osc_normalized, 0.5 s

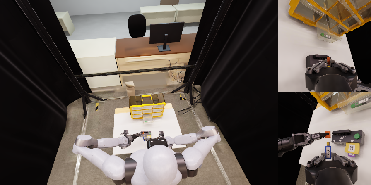R 312 16 93, 35 68 -64, 20 -73 -66, 19. L 381 33 104, 44 -67 -59, -11 -70 71, 9. Camera -80 74 1383, 63 -3 -78, -9 -100 -3

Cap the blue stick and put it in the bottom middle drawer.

[0.000, 0.000, 0.000, 0.000, 0.000, 0.000, 0.87, -0.070, -0.013, -0.015, -0.014, 0.008, 0.009, 1.00]
